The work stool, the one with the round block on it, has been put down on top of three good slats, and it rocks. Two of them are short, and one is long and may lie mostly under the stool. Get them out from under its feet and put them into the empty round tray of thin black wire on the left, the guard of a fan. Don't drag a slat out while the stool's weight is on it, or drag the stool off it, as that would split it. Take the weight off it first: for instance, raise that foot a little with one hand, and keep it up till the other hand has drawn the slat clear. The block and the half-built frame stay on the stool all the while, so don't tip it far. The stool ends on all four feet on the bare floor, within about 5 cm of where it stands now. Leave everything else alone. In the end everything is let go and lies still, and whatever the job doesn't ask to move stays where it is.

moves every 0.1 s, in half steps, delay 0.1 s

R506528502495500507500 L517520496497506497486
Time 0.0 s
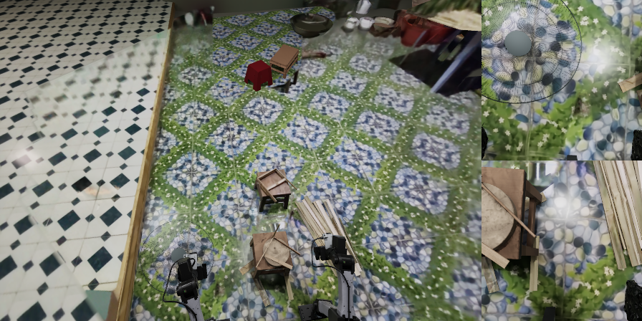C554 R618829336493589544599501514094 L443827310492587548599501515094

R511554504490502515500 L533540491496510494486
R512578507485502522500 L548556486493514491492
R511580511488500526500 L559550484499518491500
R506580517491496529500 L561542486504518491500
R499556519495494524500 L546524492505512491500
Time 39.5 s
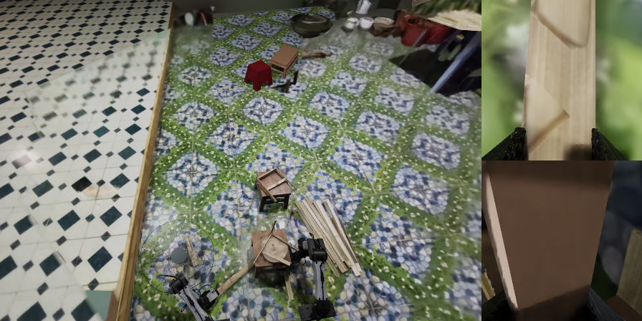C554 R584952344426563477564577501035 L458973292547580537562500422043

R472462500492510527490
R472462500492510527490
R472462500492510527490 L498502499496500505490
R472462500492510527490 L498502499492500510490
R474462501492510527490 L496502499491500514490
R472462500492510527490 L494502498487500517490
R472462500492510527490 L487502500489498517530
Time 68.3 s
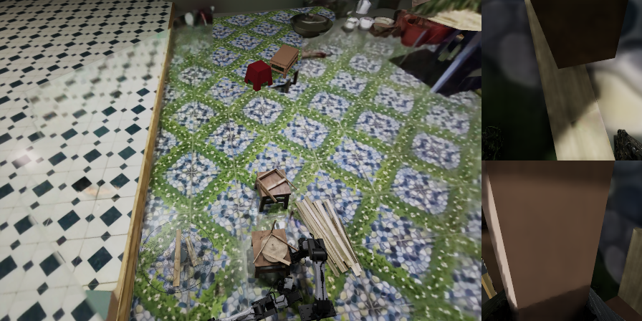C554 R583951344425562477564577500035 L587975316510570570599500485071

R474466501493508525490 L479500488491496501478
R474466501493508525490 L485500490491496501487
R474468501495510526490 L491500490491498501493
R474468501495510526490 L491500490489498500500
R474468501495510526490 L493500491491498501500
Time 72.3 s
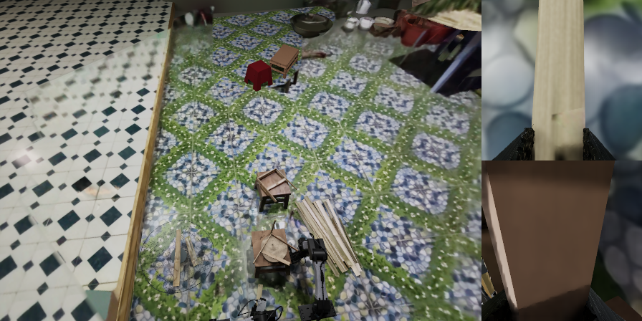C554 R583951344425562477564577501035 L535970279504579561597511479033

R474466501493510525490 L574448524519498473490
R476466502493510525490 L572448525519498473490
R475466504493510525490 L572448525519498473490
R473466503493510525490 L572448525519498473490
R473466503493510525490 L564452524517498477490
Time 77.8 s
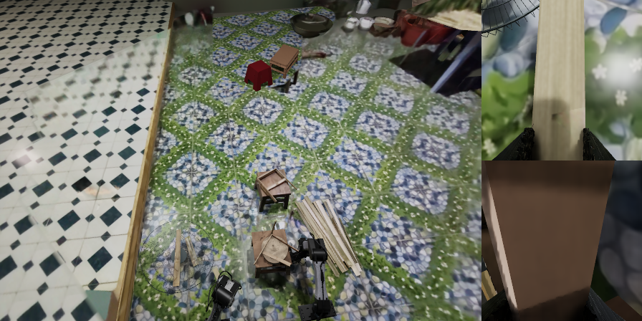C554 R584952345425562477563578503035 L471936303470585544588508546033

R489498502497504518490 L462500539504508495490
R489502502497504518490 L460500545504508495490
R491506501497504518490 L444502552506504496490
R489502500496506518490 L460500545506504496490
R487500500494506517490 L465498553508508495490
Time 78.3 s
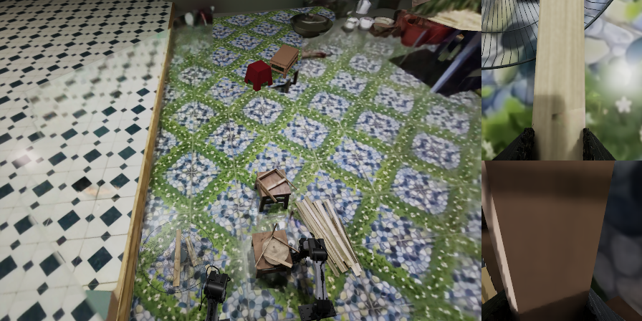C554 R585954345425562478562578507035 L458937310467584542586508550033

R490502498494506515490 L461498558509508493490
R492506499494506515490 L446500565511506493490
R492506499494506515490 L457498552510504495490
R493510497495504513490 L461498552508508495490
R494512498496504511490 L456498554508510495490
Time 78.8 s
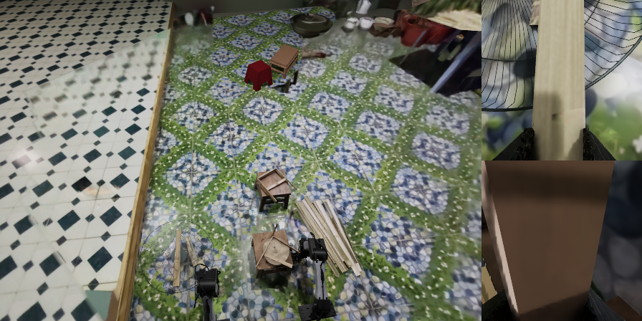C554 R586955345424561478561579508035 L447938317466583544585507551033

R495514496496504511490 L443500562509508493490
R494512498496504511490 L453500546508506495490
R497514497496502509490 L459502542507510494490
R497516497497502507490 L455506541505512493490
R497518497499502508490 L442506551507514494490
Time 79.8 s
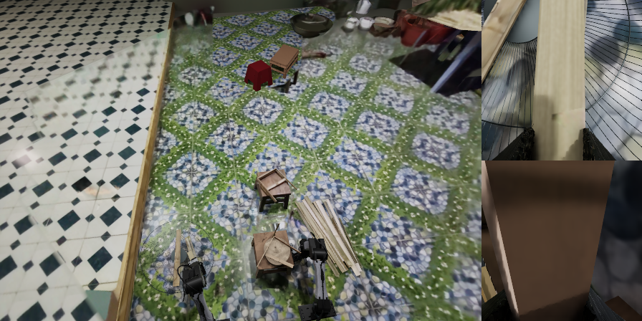C554 R586956345423559478559580507035 L422940332468581549587505549033

R501520496 L456506533505514493490
R501522496 L456512531503518493490
R501522496 L441514538504518491490
R500518496 L452508531505514493490
R501514498 L453506529505516493490
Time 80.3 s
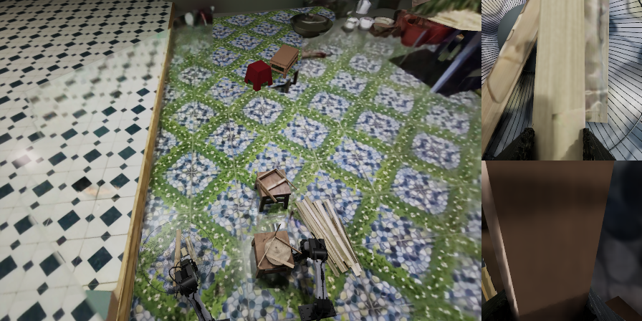C554 R586958345421558478558581507035 L408941338469580551588505547033

R501514498 L455512528504520491490
R501514498 L442514534504524491490
R499512497 L454508526504518491490
R500510500 L454508521504520491490
R500508500 L455514524504524491490
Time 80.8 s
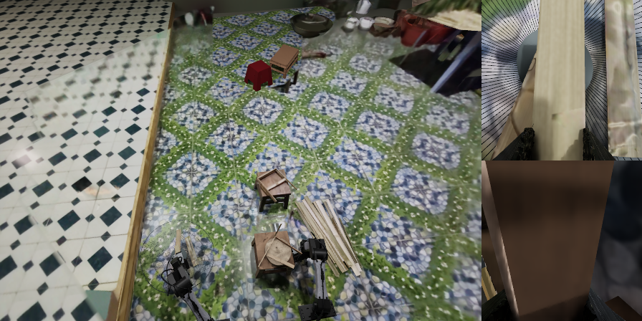C554 R586958345421557479557582507035 L394943342471580553591505542033

R500508500 L442518529504526491490
R500508500 L458512521504522491490
R500508500 L455510517504522491490
R500508500 L457512518504526489490
R500508500 L441518525504530489490
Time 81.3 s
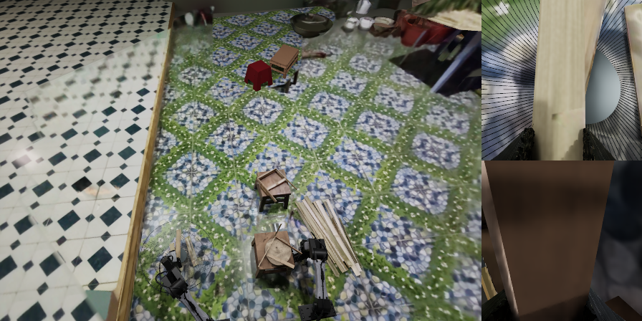C554 R586958345421557478557582507035 L381945346476580555594505533033

R500508500 L458512514504524489490
R502508501 L460518509504524489490
R502508501 L466528511503528486490
R502508501 L452536518505530487490
R500508500 L471526510505524487490
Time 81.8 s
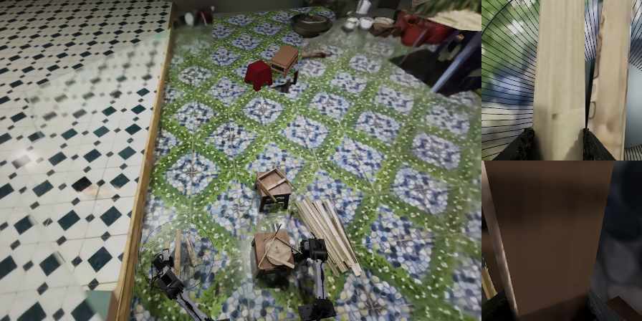C554 R586958345421557478557582507035 L366949350483580557597505523033

R500506500 L485542501503520486490
R500506500 L497556503503520486490
R502508501 L496568511505518487490
R502506501 L503562503505516487490
R502506501 L510550497505512487490
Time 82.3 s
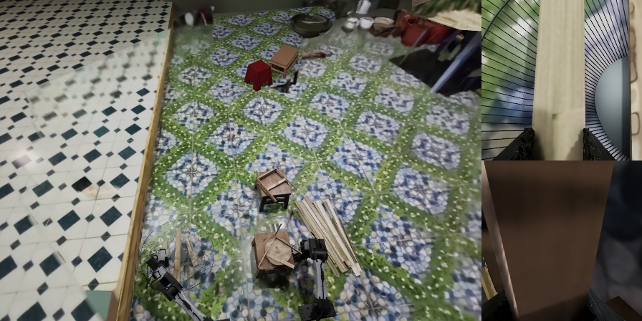C554 R586958345421557478557582507035 L358960351488581557599505514033

R500506500 L509534499507510488490
R500506500 L506524507510508491490
R500506500 L508518507510506491490
R502506501 L511516506510506491490
R502506501 L511514506510506491490
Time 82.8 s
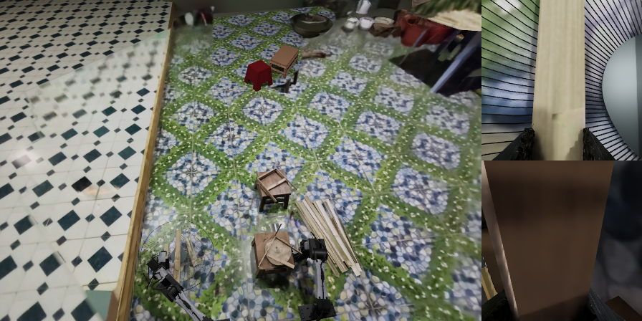C554 R586958345420557478557582507035 L358968350490582556599504512033

R500506500 L508512507510506491490
R500506500 L508512507510504491490
R500506500 L508512507510504491490
R502506501 L511508506510504491490
R500506500 L511502506510504491490
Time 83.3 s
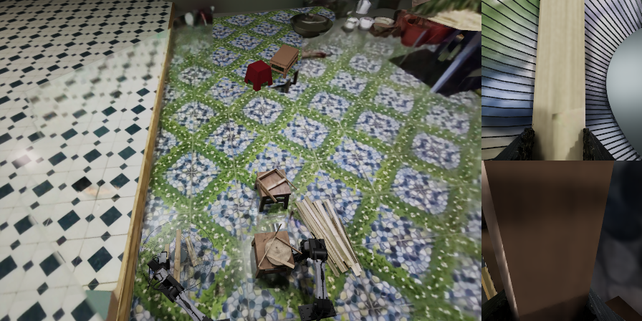C554 R586958345420557478557582506035 L358972351490582556599504512033

R500506500 L511498504508504490490
R500506500 L511498504508504490490
R502506501 L511498504508504490490
R502506501 L511498504508504490490
R502506501 L509498504508504490490
R500506500 L507498503507502494490
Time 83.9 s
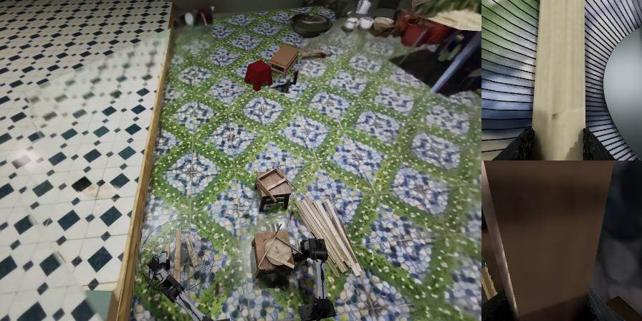C554 R586958345420557478557582506035 L359972351492581558599502511033

R500506500 L503496503506502496490
R500506500 L503496503
R502506501
R502506501
R502506501
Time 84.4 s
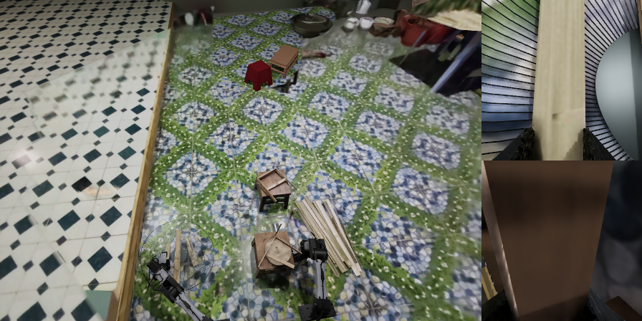C554 R586958345420557478557582506035 L360972351496580560600499509033

R500506500
R514518492504490489490 L498500499499500502528
R527530485506484479490 L498500499499500502528
R526528486506484479540 L498500499499500502525
R525528486506484479540
R525528486506484479540
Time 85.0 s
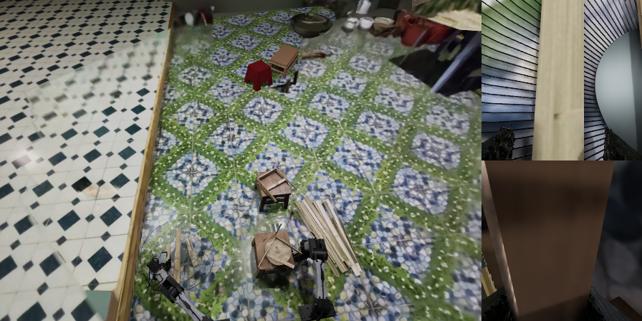C554 R586958345420556478556583506056 L360972351496580560600498509060

R527528485506484479513
R529528485507484477508
R529530485507482477500
R527530485507482477500
R527530485505484476500
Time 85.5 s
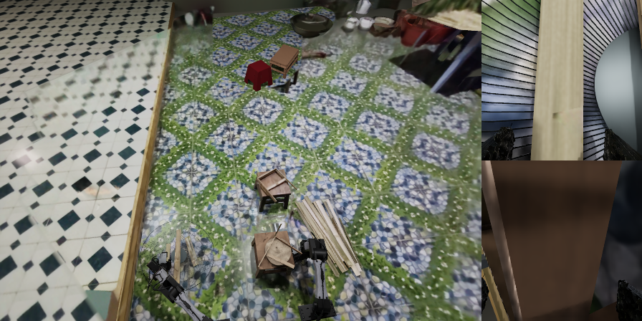C554 R586958345419555479555583507084 L360972351496580560600498509060

R527528485503486475500
R538516489501488479500 L497478501
R545502493500490483500 L497456501
R555486497499492487500 L494422504
R564470500496494488500 L484384513
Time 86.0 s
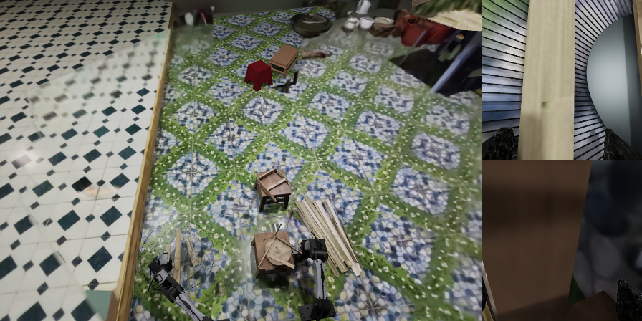C554 R589960344423560477559580513084 L362973349497581559600497509060

R556468500493494489500 L473380522504500508500
R549462501493492489500 L467372526507506509500
R542460503495490492500 L473384522505510508500
R539460504495492492500 L490402509501512503500
R531462503495492492500 L499424504499512497500
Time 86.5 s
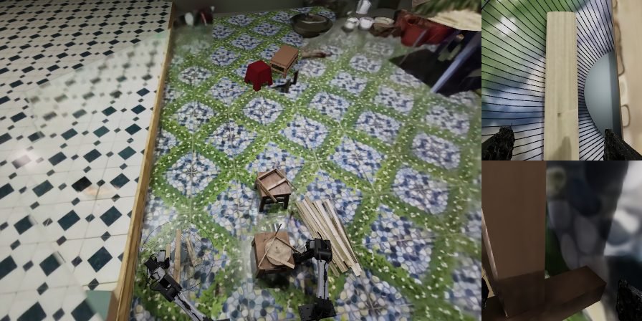C554 R597958345424560476559580512084 L360958351496580560600500507060

R529466502495494490500 L499430502499506497520
R526466504497494490500 L499430504501500496520
R523468507497494490500 L495424507503498499511
R524468509497494490500 L489422511504496501500
R524468511500494489500 L489424513506494502500
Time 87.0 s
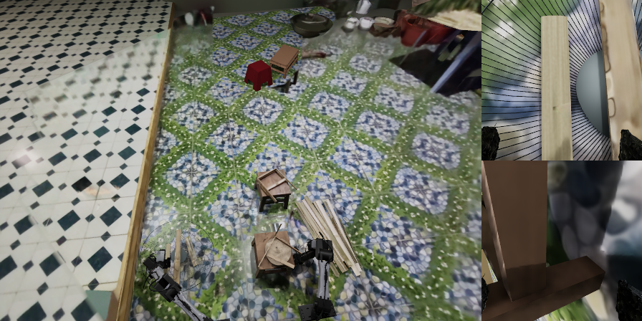C554 R599956344423559475558580511084 L361953350498581558600498505079

R524468511500494489500 L489430511504494501500
R522468508497494490500 L489434513504492501500
R522466508497496490500 L485434516506492502500
R522468510497496490500 L484436515505492504500
R521470508498496489500 L481440516505494504500
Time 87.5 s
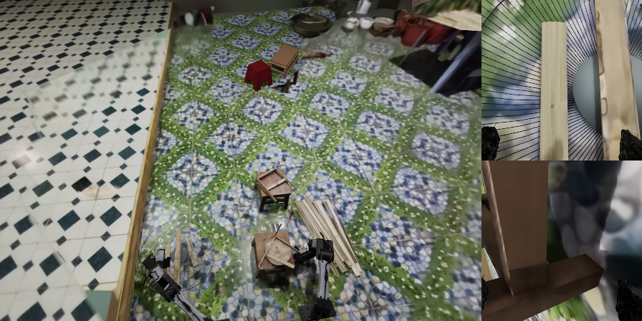C554 R600956344424559474558580511084 L362949349499581558600497507079

R518470509500494489500 L480444518504494506500
R518470509500494489500 L481448516504496506500
R518470509499494491500 L481448516504496506500
R514474507499496491500 L481448516504496506500
R509484504498498495500 L484452515504496506500
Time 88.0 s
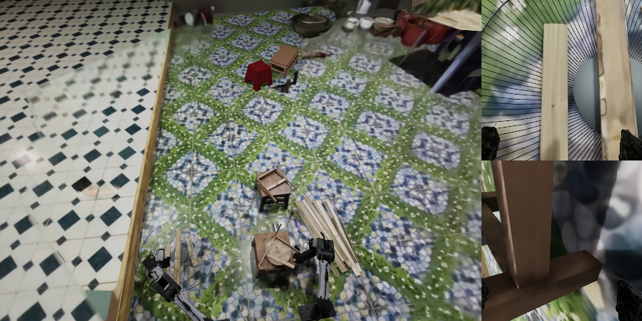C554 R601953345425561474560579513084 L361947350497581558600497509079

R505496498 L488466510
R502502494 L495488502
R501504496 L503508497
R500504500 L506514496
R498504499 L506514496
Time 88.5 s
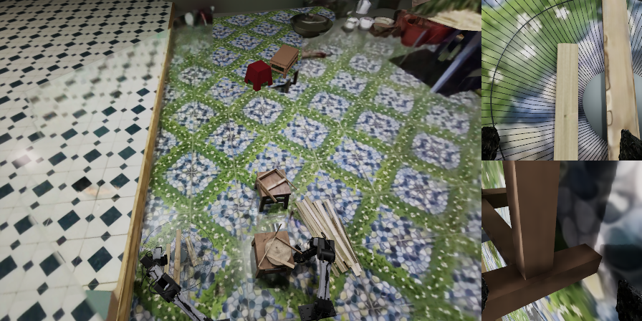C554 R603951345427562472562578513084 L358940352494580560599500510079

R498504499 L506514496
R499504497 L506514496
R498504499 L506512496
R499504497 L506512496
R499504497 L506512496
R497504497 L505512498
R497504497 L505512498
R499504497 L505512498
R499504497 L505512498
R499504497 L505510498
R499504497 L505510498
R499504497 L505510498
R499504497 L503510497
R499504497 L505510498
R498504499 L503510499
R498504499 L503506499
R498504499
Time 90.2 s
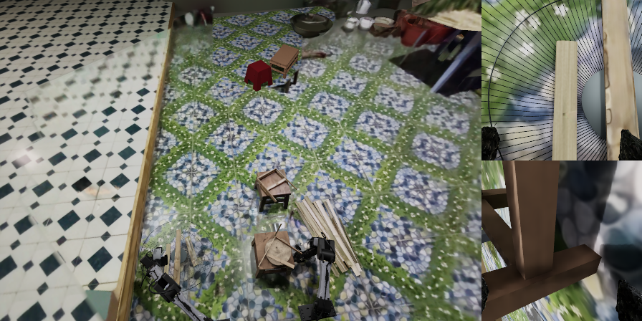C554 R603951346427563472562578513084 L359941351494580560599499511079

hold
L499496502
L499496502
hold
L499496502
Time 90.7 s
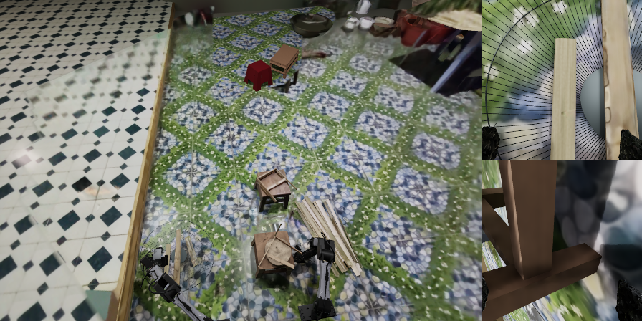C554 R603952345427562472562578512084 L359942351495580559599499511079

hold
L499496502
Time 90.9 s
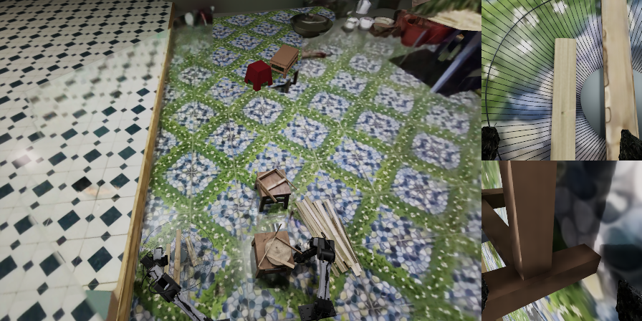C554 R603952345427562472562578512084 L359942351495580559599499511079

done
